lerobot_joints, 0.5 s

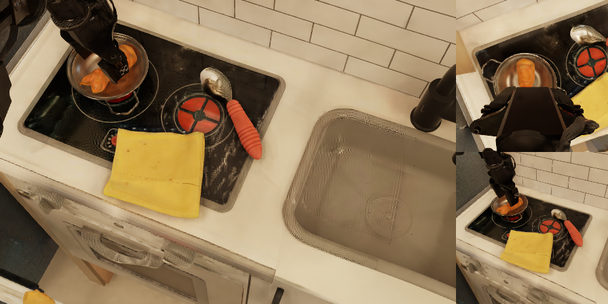R joints 22 17 16 -8 48 46, 329 114 132, 17 -7 -98, -33 -94 1, 47. Camera 33 -168 666, 41 17 -90, 39 -92 0
{"j1.pos": 22.2, "j2.pos": 16.9, "j3.pos": 16.0, "j4.pos": -8.1, "j5.pos": 48.5, "j6.pos": 45.7, "grip.pos": 84}

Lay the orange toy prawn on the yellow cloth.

{"j1.pos": 22.7, "j2.pos": 19.7, "j3.pos": 13.2, "j4.pos": -8.8, "j5.pos": 47.7, "j6.pos": 47.2, "grip.pos": 82}
